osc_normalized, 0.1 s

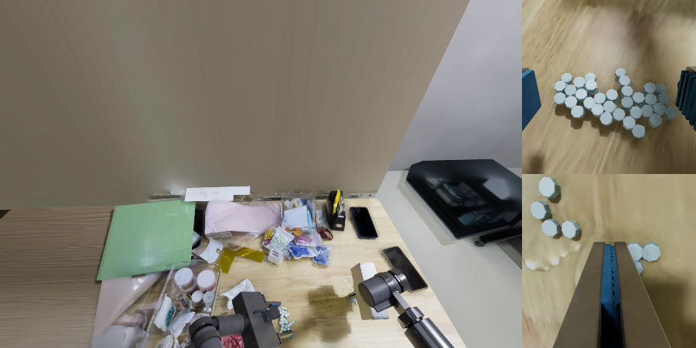R 362 -319 15, 25 1 -97, -97 -1 -25, 0. L 284 -65 53, 26 -66 -70, -93 -37 0, 74. Base. Camera 55 0 843, 75 0 -66, 0 -100 0

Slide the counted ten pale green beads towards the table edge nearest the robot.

[-0.056, 0.000, 0.001, 0.000, 0.000, 0.000, 1.00, 0.000, 0.000, 0.000, 0.000, 0.000, 0.000, -1.00, 0.000, 0.000, 0.000]
